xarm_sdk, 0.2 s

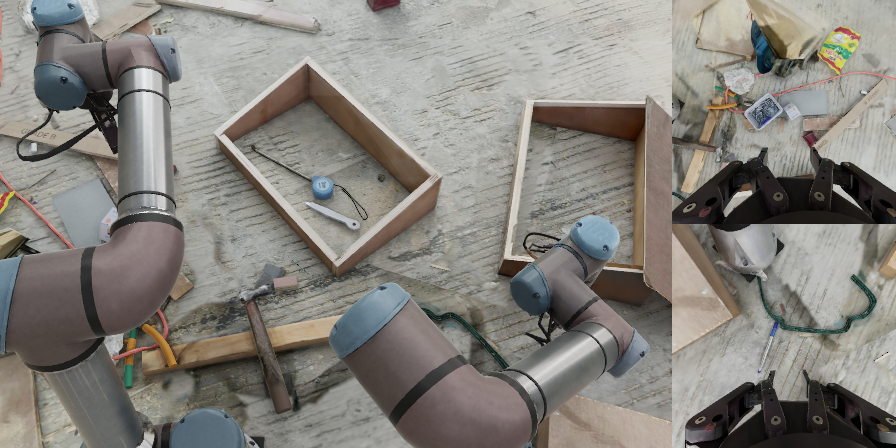R 285 -395 108, 0 0 -100, 73 68 0, 44. L 562 480 336, 0 0 -100, 86 51 0, 69. Camera -289 24 1305, 56 1 -83, 1 -100 0
right.set_servo_cartesian([285.1, -395.3, 108.2, 180.0, 0.1, 132.9])
right.set_gripper_position(427)
left.set_servo_cartesian([561.9, 480.2, 335.7, 179.9, 0.2, 120.9])
left.set_gripper_position(668)

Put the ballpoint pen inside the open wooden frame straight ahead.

right.set_servo_cartesian([222.8, -396.7, 76.5, 180.0, 0.1, 114.0])
left.set_servo_cartesian([561.8, 480.2, 336.0, 179.9, 0.2, 121.0])
left.set_gripper_position(674)
